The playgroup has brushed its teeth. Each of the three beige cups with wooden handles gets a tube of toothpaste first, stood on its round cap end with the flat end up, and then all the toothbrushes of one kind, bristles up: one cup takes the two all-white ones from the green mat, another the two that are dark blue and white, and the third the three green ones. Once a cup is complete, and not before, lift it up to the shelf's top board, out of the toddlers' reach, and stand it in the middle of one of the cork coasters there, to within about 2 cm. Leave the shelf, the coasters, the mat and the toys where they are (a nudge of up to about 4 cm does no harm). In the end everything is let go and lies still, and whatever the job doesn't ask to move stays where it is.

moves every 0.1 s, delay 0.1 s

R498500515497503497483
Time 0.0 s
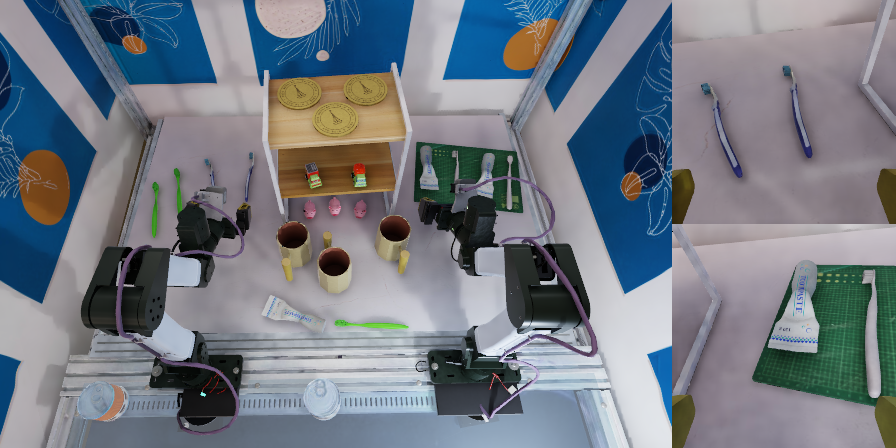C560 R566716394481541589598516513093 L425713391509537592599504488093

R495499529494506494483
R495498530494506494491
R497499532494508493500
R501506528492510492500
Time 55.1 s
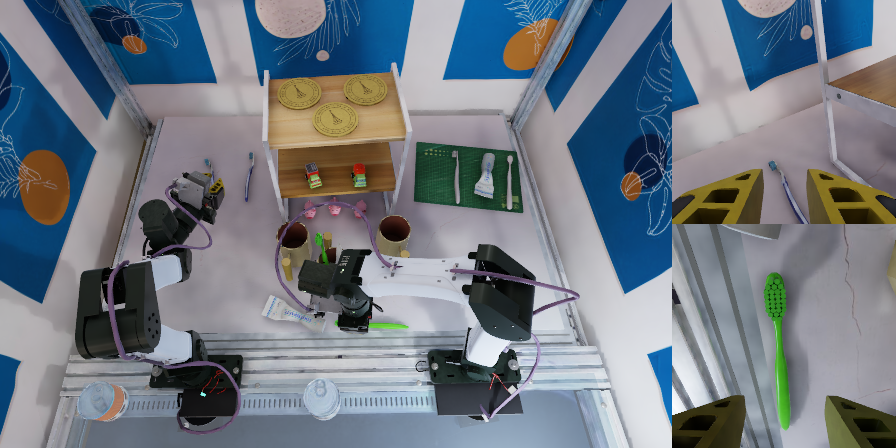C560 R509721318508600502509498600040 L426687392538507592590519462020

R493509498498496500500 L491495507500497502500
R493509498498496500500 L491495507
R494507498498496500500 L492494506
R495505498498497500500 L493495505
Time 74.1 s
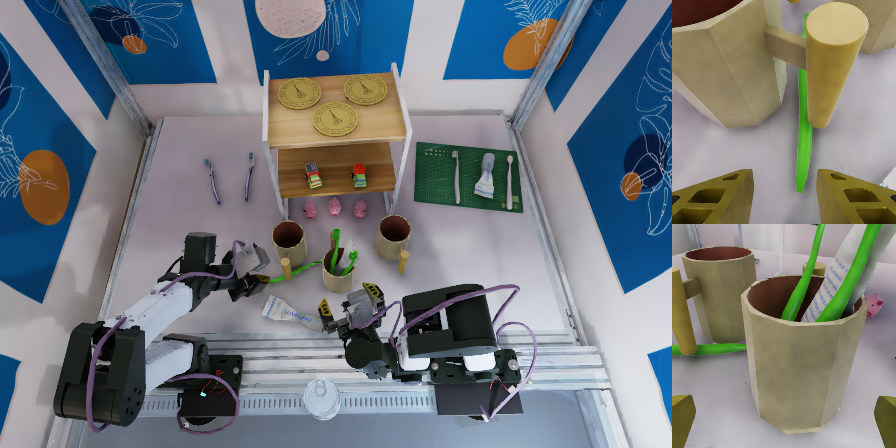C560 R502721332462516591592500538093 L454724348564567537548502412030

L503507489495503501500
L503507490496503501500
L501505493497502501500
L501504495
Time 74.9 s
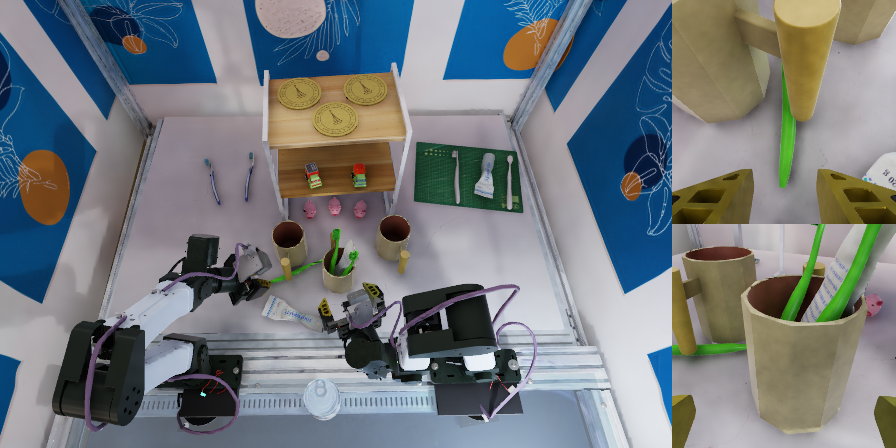C560 R502721332462516591592500538093 L455726345564569532545499411030

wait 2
L505513503
L509526505
L510529507
L508524509502498499500
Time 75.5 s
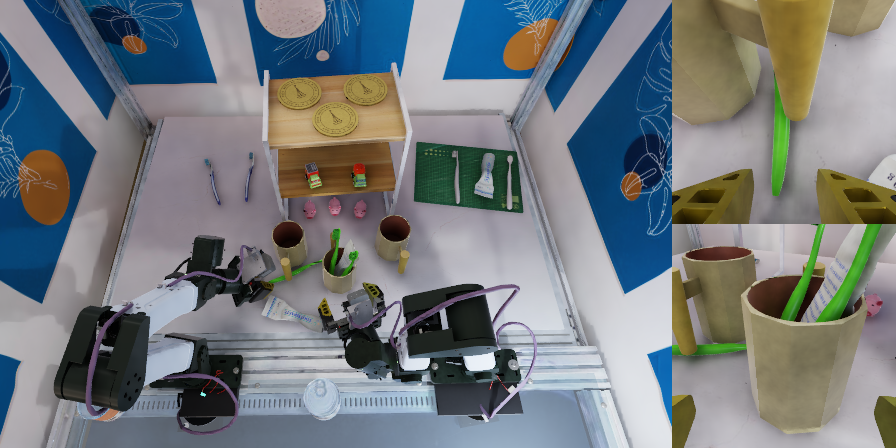C560 R502721332462516591592500538093 L457734344564572526542495410030

L507509515506497497500
L507505515507498497500
L503507509504497498500
L500511503502497499500
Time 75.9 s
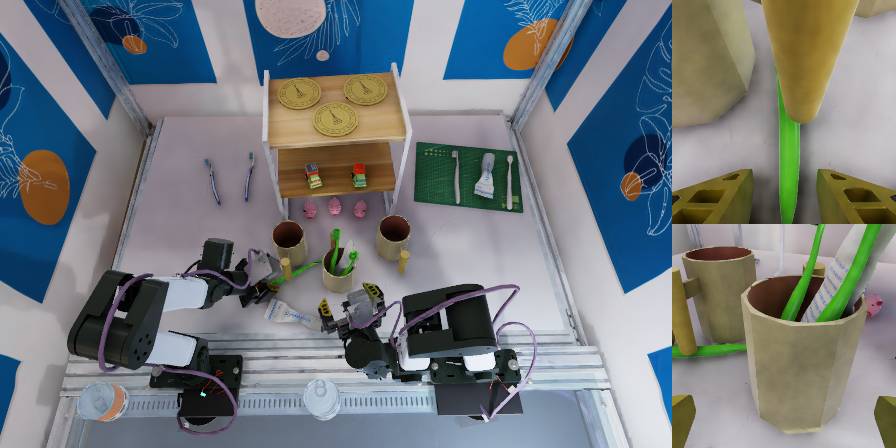C560 R502721332462516591592500538093 L459736348565569530542500409030

L497513499500497499493
L495515496498497500493
L493515493496497502490
L492515491495496503494
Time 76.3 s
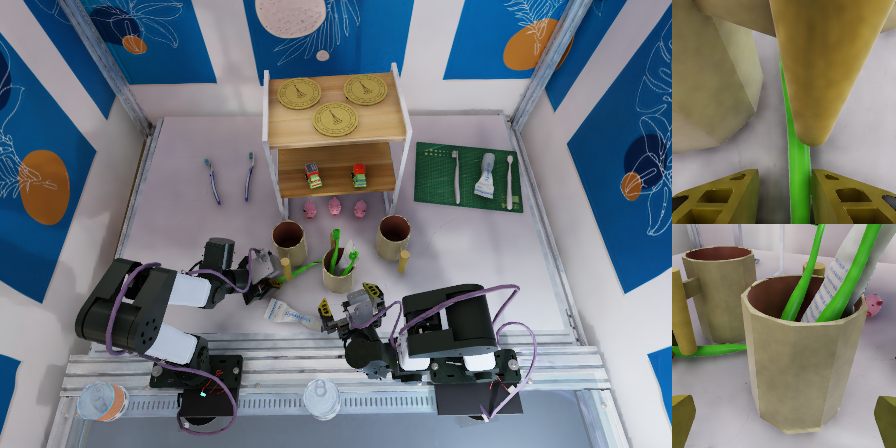C560 R502721332462516591592500538093 L461736349569565532540501409022

L491515491495496504500
L491515491495496504500
L491515491494496504500
L491515491494496504500
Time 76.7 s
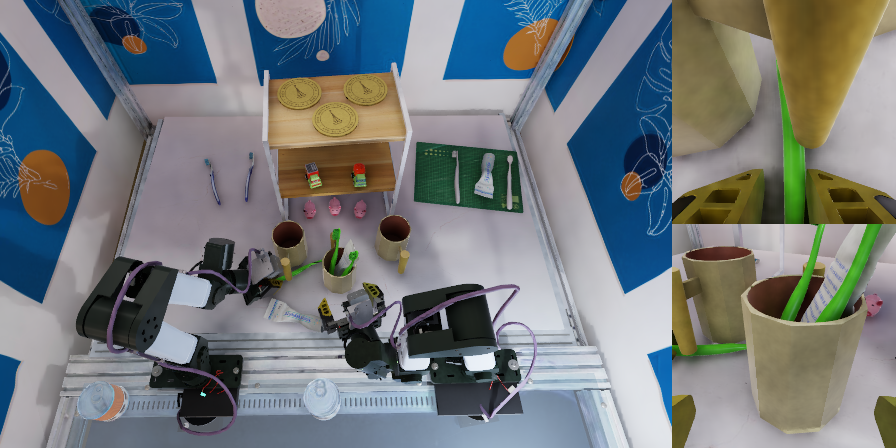C560 R502721332462516591592500538093 L461736349569565532540502408019

L491515491494496504480
L491515491494496504480
L491515492494496504491
L491515492494496504491
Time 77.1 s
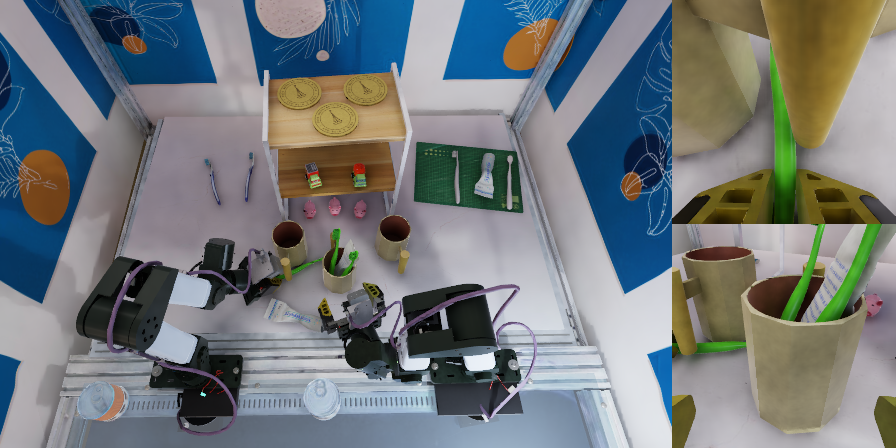C560 R502721332462516591592500538093 L461736349570564532540502408009

L491515492494496504491
L483506488494496505491
L474496485494496505491
L462496480494496504491
